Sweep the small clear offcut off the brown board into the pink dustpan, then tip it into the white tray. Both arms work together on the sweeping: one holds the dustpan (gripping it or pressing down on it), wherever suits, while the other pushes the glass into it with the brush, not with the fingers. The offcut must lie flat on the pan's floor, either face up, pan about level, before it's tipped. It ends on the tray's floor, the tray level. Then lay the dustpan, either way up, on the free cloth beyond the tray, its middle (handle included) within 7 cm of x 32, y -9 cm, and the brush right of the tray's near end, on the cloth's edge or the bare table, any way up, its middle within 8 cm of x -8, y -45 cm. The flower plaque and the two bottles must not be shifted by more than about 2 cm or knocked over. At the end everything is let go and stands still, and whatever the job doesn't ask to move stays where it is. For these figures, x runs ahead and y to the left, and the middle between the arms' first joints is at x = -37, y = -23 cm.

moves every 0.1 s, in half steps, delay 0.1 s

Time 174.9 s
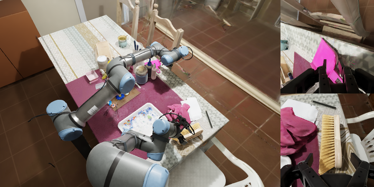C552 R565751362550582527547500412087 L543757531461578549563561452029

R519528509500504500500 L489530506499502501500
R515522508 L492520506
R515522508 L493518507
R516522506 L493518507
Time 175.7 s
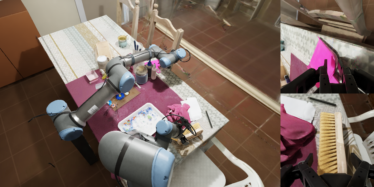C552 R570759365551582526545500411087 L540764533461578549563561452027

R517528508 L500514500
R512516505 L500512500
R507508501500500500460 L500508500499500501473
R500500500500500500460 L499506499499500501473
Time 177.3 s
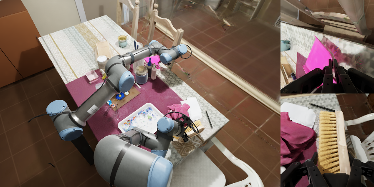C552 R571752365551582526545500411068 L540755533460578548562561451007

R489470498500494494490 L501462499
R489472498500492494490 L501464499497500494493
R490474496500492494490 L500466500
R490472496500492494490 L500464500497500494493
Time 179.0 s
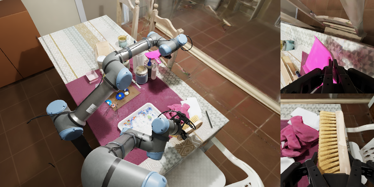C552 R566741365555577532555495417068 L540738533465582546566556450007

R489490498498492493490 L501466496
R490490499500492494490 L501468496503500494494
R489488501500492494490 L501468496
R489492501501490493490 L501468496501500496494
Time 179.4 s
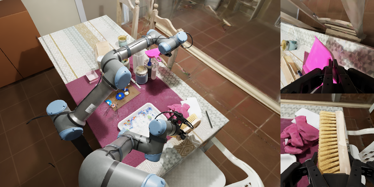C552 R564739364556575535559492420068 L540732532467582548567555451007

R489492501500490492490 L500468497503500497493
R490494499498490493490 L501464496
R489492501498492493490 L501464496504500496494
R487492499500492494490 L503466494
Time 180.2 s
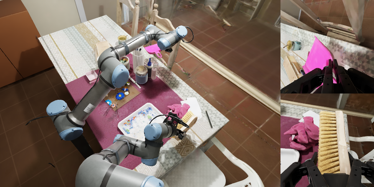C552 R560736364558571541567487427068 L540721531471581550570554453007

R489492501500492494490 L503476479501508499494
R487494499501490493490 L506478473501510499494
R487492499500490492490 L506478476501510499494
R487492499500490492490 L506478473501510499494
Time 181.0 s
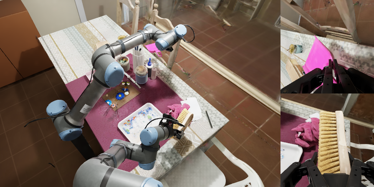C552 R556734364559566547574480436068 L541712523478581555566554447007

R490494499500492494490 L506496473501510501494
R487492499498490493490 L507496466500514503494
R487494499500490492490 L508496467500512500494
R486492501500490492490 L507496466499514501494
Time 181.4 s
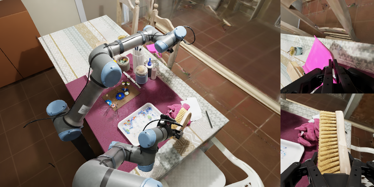C552 R554733364558564550577477440068 L542711519481580556562554443007

R486492501500490492490 L507496466500514500494
R487492499498490493490 L507496466500514503494
R487492499500490492490 L507498468501512501494
R489494501500490492490 L508498467500512503494
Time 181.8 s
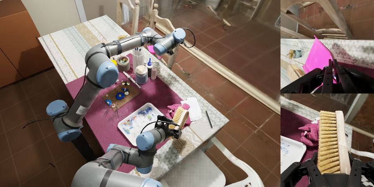C552 R552731364558561554579474444068 L543711514485580557557555439007

R486494504500490492490 L507496466500514500494
R487494502498490493490 L508496464499514501494
R486494501498490493490 L507496466500514500494
R487494499500490492490 L507498466500512503494
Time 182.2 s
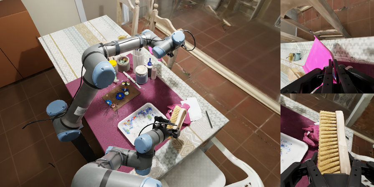C552 R549730364558558557581469450068 L544710507489580559551555434007

R486494501501490493490 L505498467501512501494
R487494502500490492490 L505496467501512501494
R486496504498490493490 L507496468500514500494
R486496504498488493490 L507498466499514501494
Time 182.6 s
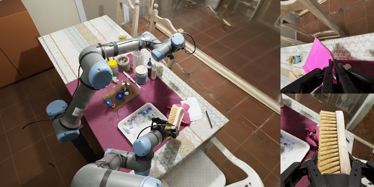C552 R547729364557555561582465455068 L545709502493580560545556430007

R486494504498488493490 L507498466499514501494
R486494504500488492490 L505498464500514503494
R486494504500490492490 L507496466501514501494
R487496502501492493490 L507498468501512501494
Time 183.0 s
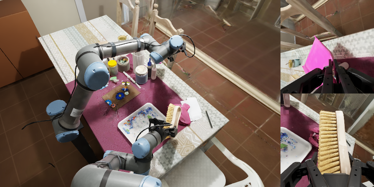C552 R544727365555553565584461461068 L546709496498580560538556427007

R486496504498490493490 L504498469500512500494
R485496505500488492490 L500500467499514501494
R483496507498486490490 L500500465500516503494
R483496507500488492490 L500500465500518503494
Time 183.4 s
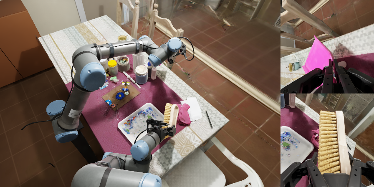C552 R542726365553550568584457466068 L546709490502580560532556424006

R483496507498488490490 L500500465501516501494
R483496507500490492490 L500498467500514500494
R483496507498488490490 L498500469501514501494
R482498508500486492490 L494502471500518503494
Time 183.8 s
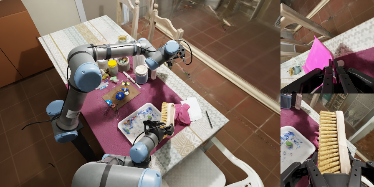C552 R539725366551548572583452472068 L546708484507580560524557421006

R481498509498484490490 L490504467500520503494
R479498511499486489490 L490504467499520501494
R481496509499486489490 L490502467499518501494
R481498512499486489490 L487504470500518503494
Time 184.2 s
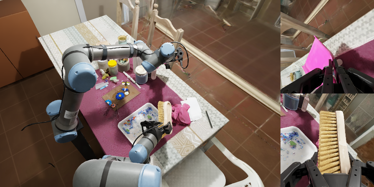C552 R535725368547545576582447480068 L544709479513580559514557419006

R481498512498486490490 L484504472500518503494
R479498514498486490490 L482506473501518501494
R478498512499486489490 L482506473501518501494
R481500512499486489490 L482506475500518503494
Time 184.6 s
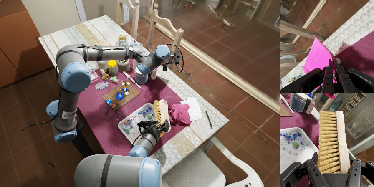C552 R532724370543542580580442487068 L541709474518580557504558418006

R481500512498486490490 L480508477500518503494
R481500515498486490490 L479508478499518501494
R480498517498486490490 L475510480501518501494
R480498517499486489490 L476508481500518503494
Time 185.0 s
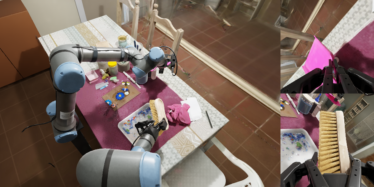C552 R528724372539540583577436495068 L538711470524580555494558419006

R480498517499486489490 L475508480500518503494
R486500512501490493490 L485504487499510501494
R486500512500490494490 L482506487500510500494
R485498514500490494490 L481508488500512500494
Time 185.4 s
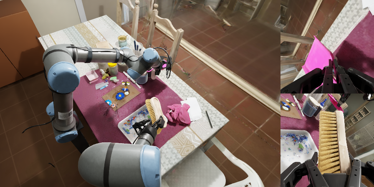C552 R525724375535538586573432500068 L534712467528580553486558420006

R482498516498488490490 L472510483500518503494
R482498516499488489490 L474508484500518503494
R481500515499486489490 L474510482500518503494
R485500514500488492490 L480508487500512500494
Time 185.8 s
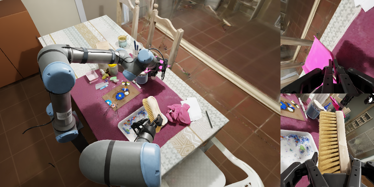C552 R522723377531537588569428506068 L529713464532581550477558422006

R485500514500490494490 L481508488500512500494
R485498514500490492490 L478508488501512501494
R481500515500488492490 L472510486500518503494
R481498515499486489490 L471510484500516503494
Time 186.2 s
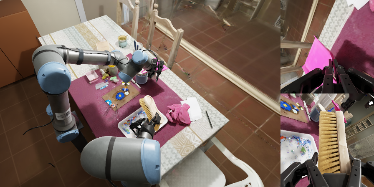C552 R520723379527536589566425510068 L526714462535581548471558424006

R481500515500486492490 L472510486499518501494
R486498512500490492490 L478508488501512501494
R486500512500490492490 L477506490501514501494
R485498514500490492490 L475508489500512503494
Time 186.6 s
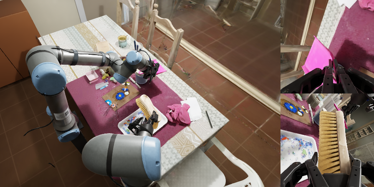C552 R516723381521534591560421516068 L521716459539581544462557427006

R482500516500488492490 L471510487499516501494
R484498515500488492490 L471510490499516501494
R484500515500488492490 L470510489501516501494
R484498512500488492490 L471508490500514503494
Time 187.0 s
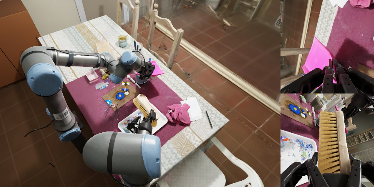C552 R513723384516534593554418520068 L516717457542581540455557431006

R485500514500488492490 L471508490500514503494
R486500512500490492490 L471508493499514501494
R485502514500490492490 L468510493500514500494
R485500514500490492490 L470510494500514500494
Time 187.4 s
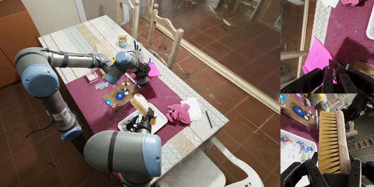C552 R511722386512533594548416524068 L510719456545582536448556436006

R484500515500488492490 L468510493500514503494
R485500514500488492490 L468510493500514503494
R488500511498490493490 L474508493500510503494
R488500511498492493490 L473508497500510500494
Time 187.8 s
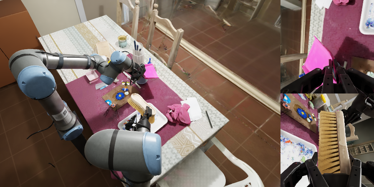C552 R508722388507533594542413527068 L505720455547582532443556440006

R489500512500492494490 L474506498500510500494
R488500513501492493490 L467510500499512501494
R488500513501490493490 L469508499500512503494
R486500512498490493490 L466510499500512503494
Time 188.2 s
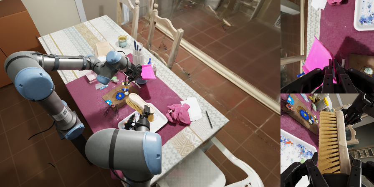C552 R506722390503533594538412529068 L501721454549582530439556444006

R485500514498490493490 L469508499501512501494
R488500513498490493490 L469510499499512501494
R489500512501492493490 L474508498499510501494
R489502512500492494490 L472508501499508501494
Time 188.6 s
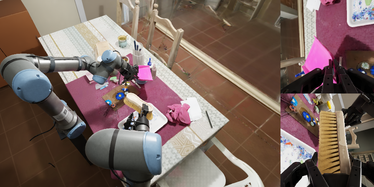C552 R503722392499533594531411532068 L494722454550583526434556449006

R488502513500492494490 L470508503500508500494
R487500515500492494490 L466508505499510501494
R488500516501492493490 L468508503499510501494
R487502515498492493490 L469508504500510503494
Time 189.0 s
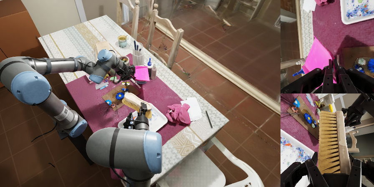C552 R501722394495533594527410533068 L489723455551583523431555453006

R487502515498490493490 L468510503501508501494
R487502515498490493490 L469508504499510501494
R489500515501490493490 L470508503499508501494
R488502516501492493490 L471506506499508501494
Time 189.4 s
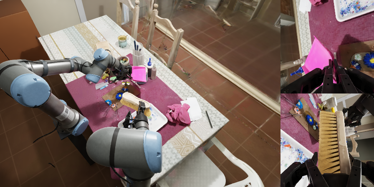C552 R499722396492534594521409535068 L484725455551583521428555457006

R488504516500492494490 L469508504500508500494
R487504518500492494490 L466508507500510500494
R488504519498490493490 L468508506499510501494
R488504519498490493490 L468508506500508503494
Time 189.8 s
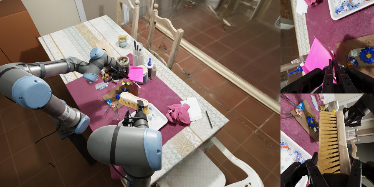C552 R496723399488534593515408536068 L477726457552584517426555461006

R488504519498490493490 L468508506499508501494
R487502518500492494490 L468508506500508500494
R490504518501492493490 L471506506500508500494
R488504519501492493490 L471506506499508501494
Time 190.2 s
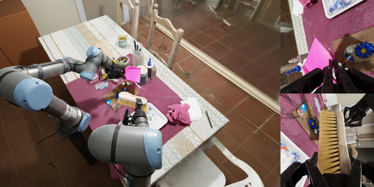C552 R494723402484536592509408537068 L472727458552584515423554465006

R488506522498490493490 L471508506499508501494
R488504522498492493490 L468508506499508501494
R487506523498490493490 L469506507501508501494
R488504522501492493490 L468508506500508500494
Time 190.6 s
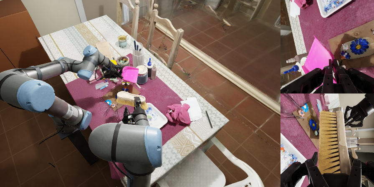C552 R492724405481537591504408538068 L467727459553584512422554469006

R487506523500490494490 L468508506499508501494
R490506523500492494490 L468508506499508501494
R487506523500490494490 L471506506499508501494
R490506523500492492490 L471504509500508500494
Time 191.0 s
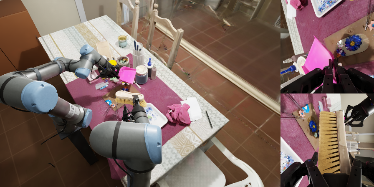C552 R490725409477537590498407538068 L460729460552585509419553473006

R487506523498490493490 L471506506500508500494
R489506525498492493490 L468508506500508500494
R487506526500490494490 L469508504499508501494
R489506525501492493490 L468508506499508501494
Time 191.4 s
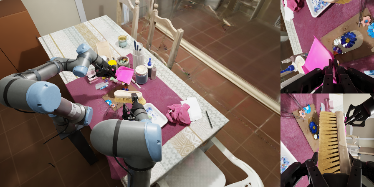C552 R488725413474539588492408538068 L455730462553585507418553477006

R487506526501490493490 L469506507499510501494
R489506525498492493490 L468504509501510501494
R489506525498490493490 L471504509500508500494
R487506523498492493490 L471506506500506500494
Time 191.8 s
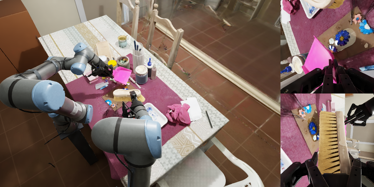C552 R486726417471540587486408537068 L450731463552585504417552482006

R487506523501490493490 L469506507500508500494
R487508526500492494490 L469506507501508501494
R487508526500490494490 L468504509499508501494
R489506525500492494490 L468506506499508501494
